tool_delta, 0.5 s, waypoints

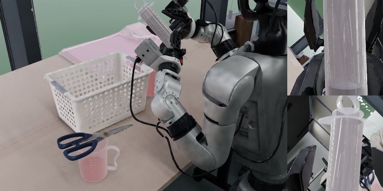R 36 302 872, -82 -37 -44, -54 76 37, 65. L 71 340 847, 9 -36 93, 53 -77 -35, 37. Camera 602, 0 52 85, 100 0 0

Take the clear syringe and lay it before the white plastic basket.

R518501457500500500501 L513493453509485509463
